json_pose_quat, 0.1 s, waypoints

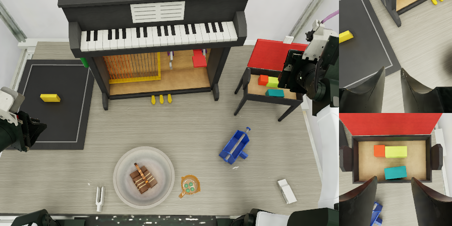R 395 -399 261, 77 -12 -63, -15 -99 0, 53. L 258 289 247, 79 -36 -50, -41 -91 0, 26. Camera 12 -44 826, 43 -2 -90, 0 -100 2
{"right": {"position": [0.395, -0.399, 0.261], "rotation": [0.034, 0.900, -0.069, 0.430], "gripper": 0.053}, "left": {"position": [0.258, 0.289, 0.247], "rotation": [0.105, 0.846, -0.184, 0.489], "gripper": 0.026}}

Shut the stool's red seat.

{"right": {"position": [0.453, -0.378, 0.296], "rotation": [0.039, 0.893, -0.088, 0.439], "gripper": 0.000}, "left": {"rotation": [0.105, 0.847, -0.185, 0.487]}}
